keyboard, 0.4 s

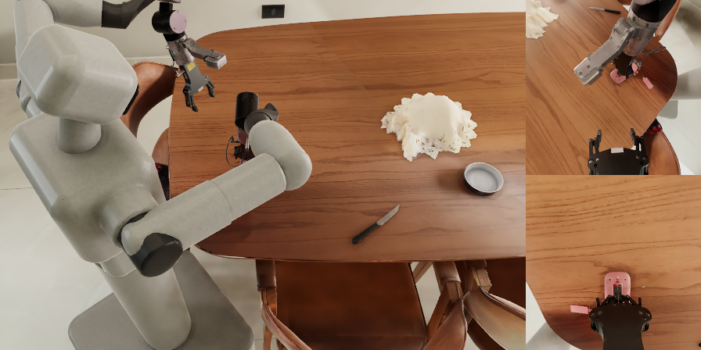R -43 1117 872, 0 99 15, 100 0 -3, 0. L -182 1005 1015, 27 94 -21, -60 0 -80, 70. Camera 1162, 0 81 59, 100 0 0

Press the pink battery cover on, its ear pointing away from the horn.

R> a15 r14 s11 k2 q12 z33
